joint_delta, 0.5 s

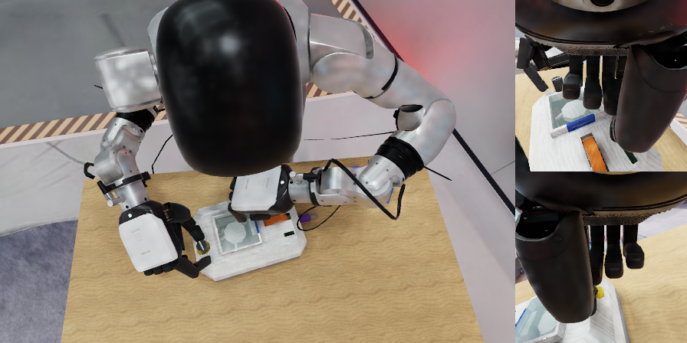R joints -9 -3 -38 -38 -40 -28 40, 173 -101 259, -4 58 -81, 99 13 5, 32, tips 4 92 209, -10 171 199, -14 78 131, -32 80 122, -51 87 115. L joints -60 64 -35 -26 53 -51 -12, 89 19 256, -31 17 -94, 41 91 3, 6, tips -59 -107 196, -68 -153 184, -50 -79 119, -66 -79 108, -83 -84 96. Camera 295 -6 895, -39 5 -92, 13 99 0

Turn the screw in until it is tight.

R486420481472582526580508t500500500m500500500r500500500 L497501493509496500486498t500500500r500500500l500500500
